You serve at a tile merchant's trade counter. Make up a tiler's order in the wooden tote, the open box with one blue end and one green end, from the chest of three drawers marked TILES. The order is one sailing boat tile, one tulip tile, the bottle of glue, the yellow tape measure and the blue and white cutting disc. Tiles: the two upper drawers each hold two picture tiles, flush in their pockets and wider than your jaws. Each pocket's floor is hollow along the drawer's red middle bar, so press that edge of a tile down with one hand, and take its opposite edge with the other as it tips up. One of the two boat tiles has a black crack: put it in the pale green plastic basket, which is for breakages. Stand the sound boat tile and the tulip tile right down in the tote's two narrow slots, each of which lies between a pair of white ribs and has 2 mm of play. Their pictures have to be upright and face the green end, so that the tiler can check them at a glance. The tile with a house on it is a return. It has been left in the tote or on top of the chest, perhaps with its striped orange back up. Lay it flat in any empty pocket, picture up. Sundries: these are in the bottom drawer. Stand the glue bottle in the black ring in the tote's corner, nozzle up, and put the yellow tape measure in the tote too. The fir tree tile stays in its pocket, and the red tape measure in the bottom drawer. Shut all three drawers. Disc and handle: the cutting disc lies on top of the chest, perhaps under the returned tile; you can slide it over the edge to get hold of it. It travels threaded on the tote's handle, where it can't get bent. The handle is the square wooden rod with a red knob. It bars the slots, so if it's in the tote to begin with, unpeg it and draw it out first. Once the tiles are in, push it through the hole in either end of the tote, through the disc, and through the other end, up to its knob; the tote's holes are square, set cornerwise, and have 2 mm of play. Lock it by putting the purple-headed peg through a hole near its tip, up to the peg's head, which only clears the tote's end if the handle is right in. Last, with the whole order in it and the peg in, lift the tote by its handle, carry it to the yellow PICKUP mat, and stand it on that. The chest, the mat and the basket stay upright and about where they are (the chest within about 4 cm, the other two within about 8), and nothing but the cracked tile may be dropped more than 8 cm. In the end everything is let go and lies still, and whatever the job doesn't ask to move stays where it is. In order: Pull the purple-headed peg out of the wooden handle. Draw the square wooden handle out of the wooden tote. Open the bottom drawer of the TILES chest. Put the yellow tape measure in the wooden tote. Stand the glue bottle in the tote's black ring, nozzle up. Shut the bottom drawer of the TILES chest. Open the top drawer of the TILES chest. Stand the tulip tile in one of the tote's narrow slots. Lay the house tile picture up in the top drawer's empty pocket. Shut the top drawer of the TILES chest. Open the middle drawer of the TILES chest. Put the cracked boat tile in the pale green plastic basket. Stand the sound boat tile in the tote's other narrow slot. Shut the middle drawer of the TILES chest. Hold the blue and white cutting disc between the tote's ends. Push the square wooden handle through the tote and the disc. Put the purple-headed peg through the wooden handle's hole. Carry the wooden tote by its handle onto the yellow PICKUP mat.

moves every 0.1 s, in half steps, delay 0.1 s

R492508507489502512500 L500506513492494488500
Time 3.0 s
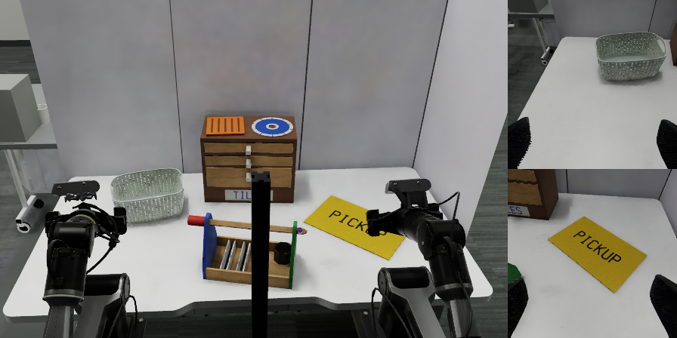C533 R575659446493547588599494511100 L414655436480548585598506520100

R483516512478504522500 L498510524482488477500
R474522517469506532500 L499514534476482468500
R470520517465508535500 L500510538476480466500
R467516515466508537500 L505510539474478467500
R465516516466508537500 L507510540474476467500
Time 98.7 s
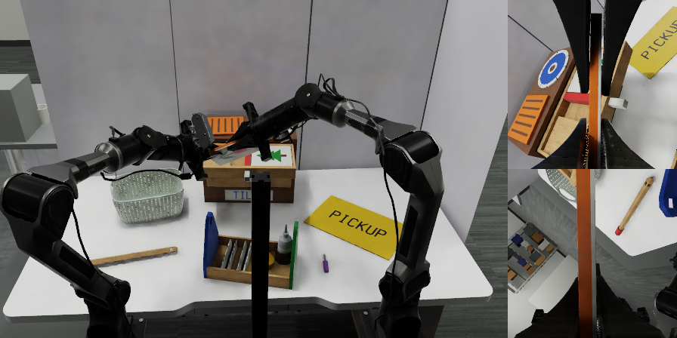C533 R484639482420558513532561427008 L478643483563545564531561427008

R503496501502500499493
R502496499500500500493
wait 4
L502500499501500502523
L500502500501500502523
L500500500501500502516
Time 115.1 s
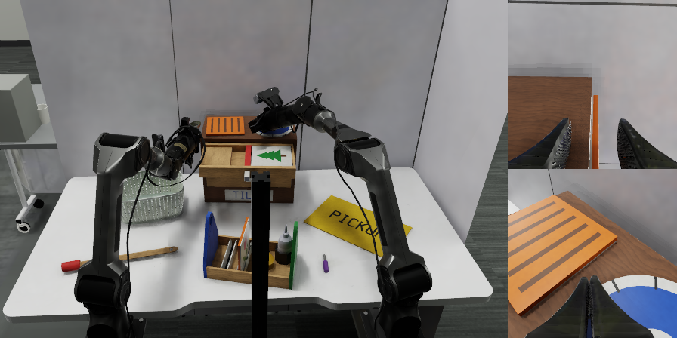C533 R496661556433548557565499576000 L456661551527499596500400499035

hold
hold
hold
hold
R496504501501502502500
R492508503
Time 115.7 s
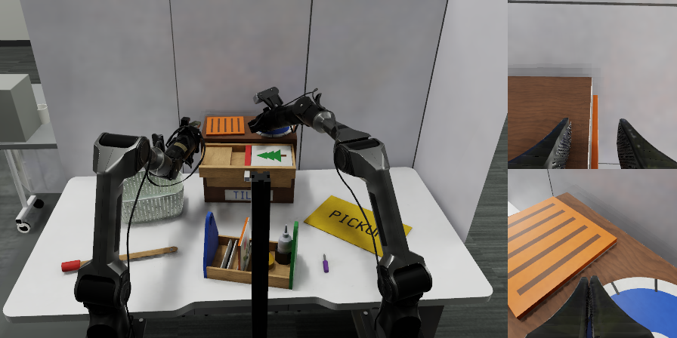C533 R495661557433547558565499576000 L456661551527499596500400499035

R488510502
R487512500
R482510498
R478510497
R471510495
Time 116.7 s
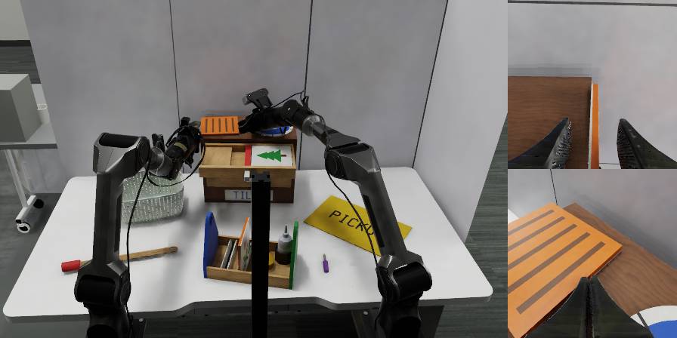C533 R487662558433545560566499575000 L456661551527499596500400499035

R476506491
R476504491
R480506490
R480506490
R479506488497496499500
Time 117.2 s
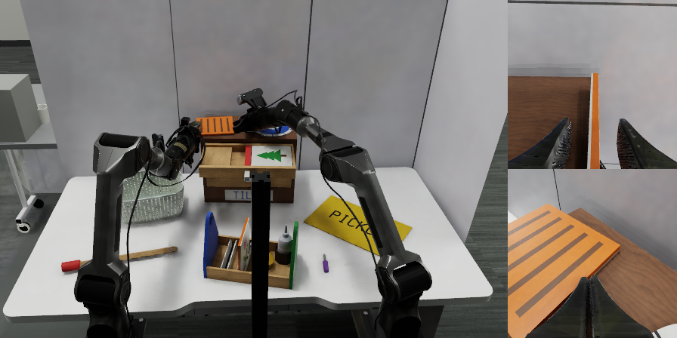C533 R484662559434545560567499575000 L456661551527499596500400499035

R477506489
R479506488
R483506489
R490504489
R492506490
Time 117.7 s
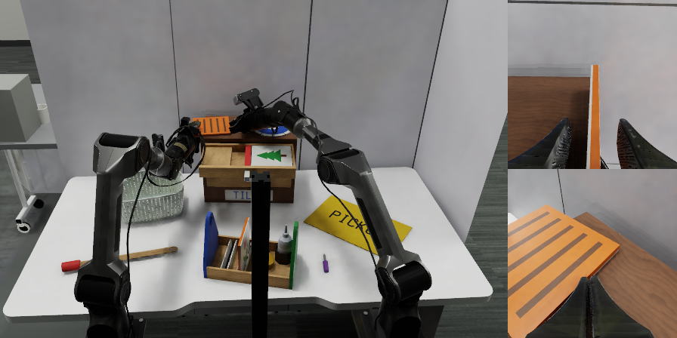C533 R481662559433544560566499575000 L456661551527499596500400499035

R494506489
R494506489
R494506489
R495506491
R495504491
R496502493
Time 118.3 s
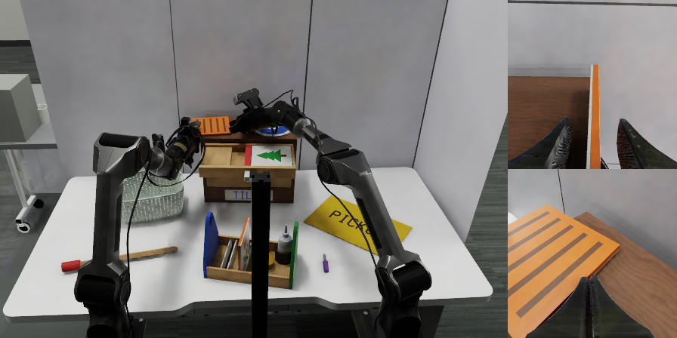C533 R481662558433544560566499575000 L456661551527499596500400499035

R496502495
R499502496
hold
hold
hold
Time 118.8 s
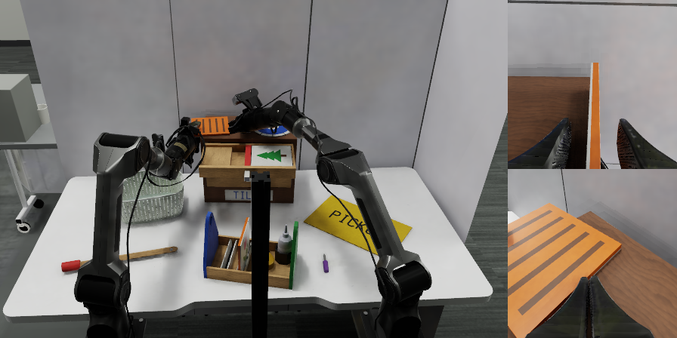C533 R480662558433545559566499575000 L456661551527499596500400499035

hold
L499498496502496499500
L497496492502490499500
L496496489502488499500
L497498486499486498500
R521484499 L501502489499492498500
R541468497498502501500 L501504491
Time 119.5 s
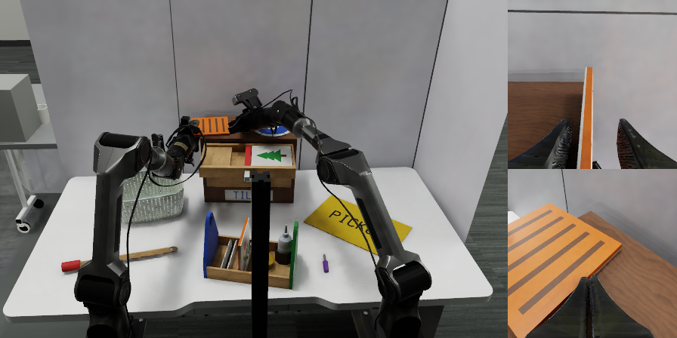C533 R480662557433545559566499575000 L455659550521498598500400498035

R554450490493506504500 L501506496499498498464
R561434488491512510500 L503506495500498500464
R559420482485522518500 L503506495500500500479
R555406475481530525500 L503504497500500500493
R546404468480534528540 L503500497501500497493
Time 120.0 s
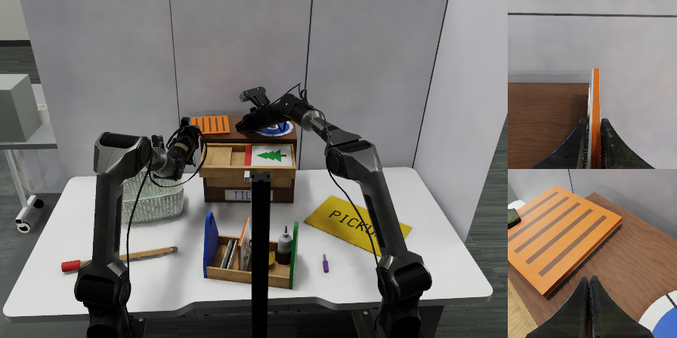C533 R487659550434553553567510573000 L455660550520499598501400499008

R540406463481534530540 L504496499501500497493
R530418458481534530536 L499478492
R521424457481534530516 L495462485
R518428458483534531505 L488450472501498496493
R516428459483534531500 L482446466497498492493
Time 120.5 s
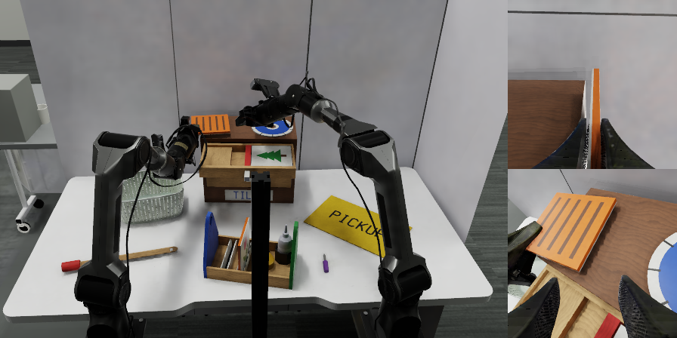C533 R492650537438557554577535553047 L455657548520498598500400498008

R516428459484534533500 L476450455494496487493
R514430459484534533500 L474454448490496482493
R516430459486534534500 L481456437487496479493
R518430460486532534500 L489456430486498477493
R516436478494524527500 L497470446488498483493
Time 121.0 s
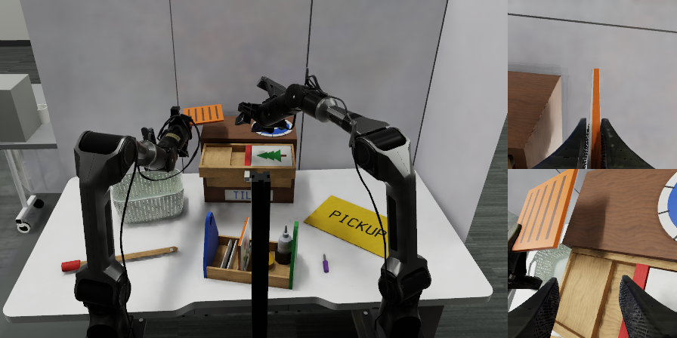C533 R493645524440559554579555527048 L451646537517500599491400501008

R518436477496524527500 L515480444487500481493
R520438472494524527500 L529488437487502479493
R518442477496522527500 L529494444487504481493
R517438475496524527500 L537504447489506480493
R518438471494524527500 L545516447490506478493
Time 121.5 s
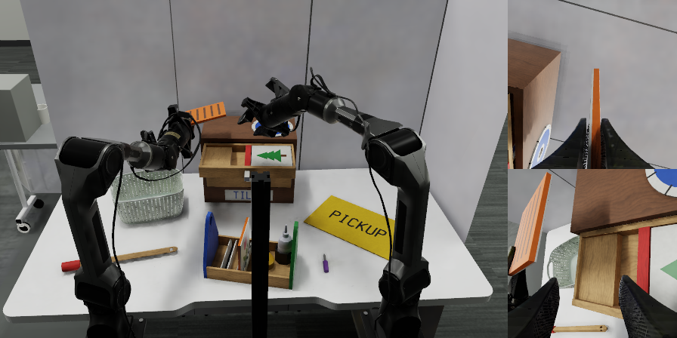C533 R495642514441560554575566508048 L455641525518504598477403508008

R517440475496522527500 L548520450491506480493
R516442473495522529500 L552522453494504475493
R516444467493522530500 L554518454495504472493
R516446471494522527500 L548514461495502474493
R515444470493522530500 L552506461494504470493
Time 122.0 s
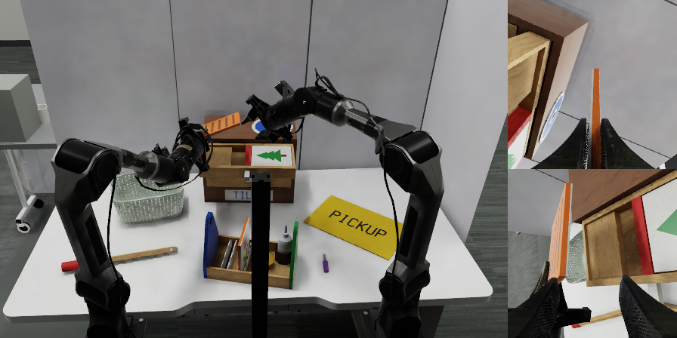C533 R497638505442560555566574490048 L467646515523507597464408515008

R514446468493522530500 L554500461492504469493
R514450472494520527500 L549496464492506471493
R509454489501514521500 L528496478494504481493
R508458504507508515500 L510496492499500490493
R506462511510504511500 L501496497
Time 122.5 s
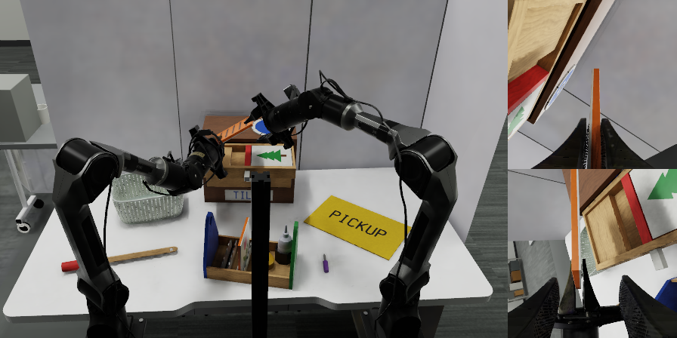C533 R498635497442559556556579475048 L476647508527507596450416520008

R504462511510504509500 L500496500
R504458511511504509500
R504458513512504511500
R494466519510502509500
R484482527509502508500
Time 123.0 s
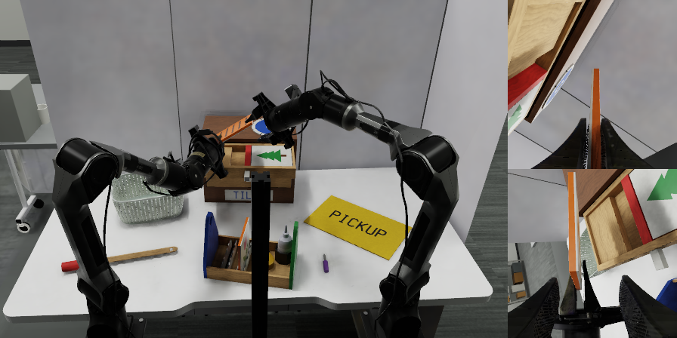C533 R499634497442557558555580476048 L476646508526507596448417520008

R486494520506500504500
R482510523
R482516521
R482514521
R487510517
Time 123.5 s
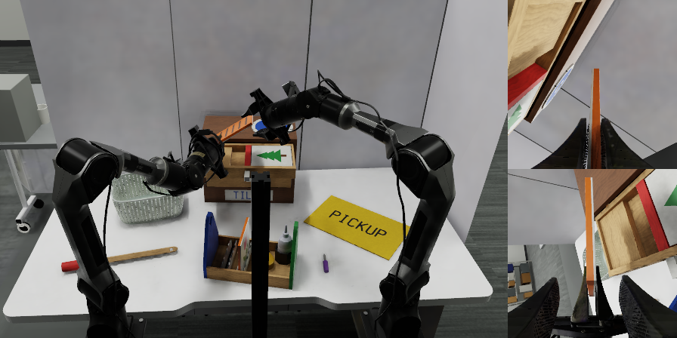C533 R496633500440554559553582478048 L476646508526507596448417520008

R487508517
R487508517
R485510518
R485512518
R486510515
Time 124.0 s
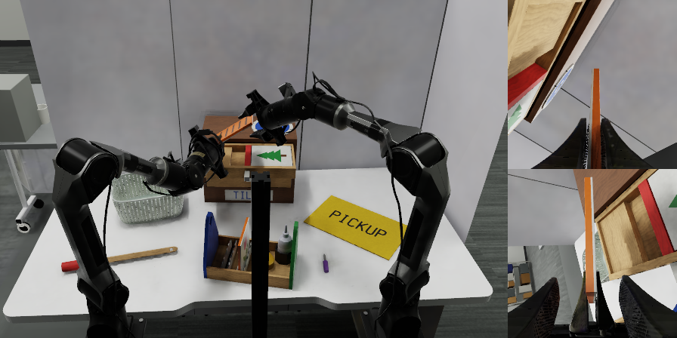C533 R494635502441554559553582478048 L476646508526507596448417520008

R489506512
R492502509
R494500508
R494502508
R494502508
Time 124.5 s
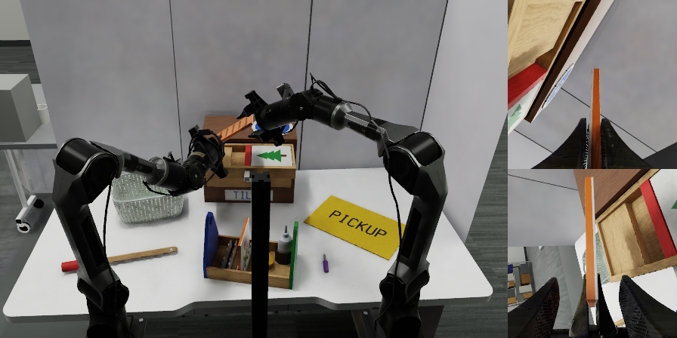C533 R493635503440554559553582478048 L476646508526507596448417520008

R496504506
R497502503
hold
hold
hold
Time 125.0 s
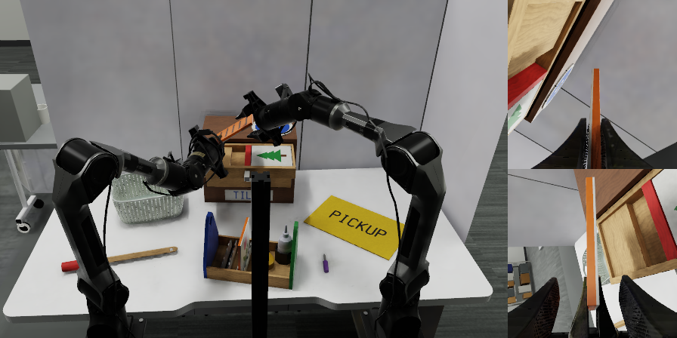C533 R493636504440554560553582479048 L476646508526507596448417520008

R500500500500500500460
R502500499500500500460
R502500499500500500468
R500500500500500500488
R500498500498502501493
